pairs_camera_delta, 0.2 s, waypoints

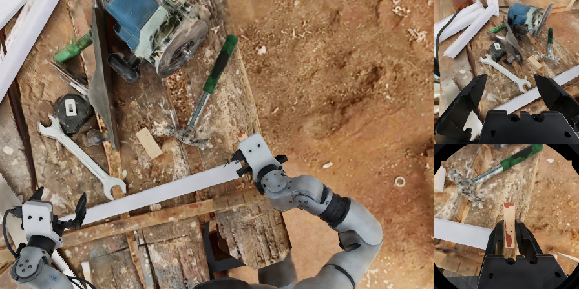R 71 8 1144, -32 -50 80, 87 -49 4, 17. L -307 100 1036, 16 -76 63, 99 13 -8, 82. Camera 1195, 1 -7 -100

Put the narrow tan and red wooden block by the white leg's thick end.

R: position x=+15 y=+27 z=+3 rotation rx=+0.5 ry=-0.9 rz=-3.8 grip=-17 | L: position x=+0 y=+0 z=+0
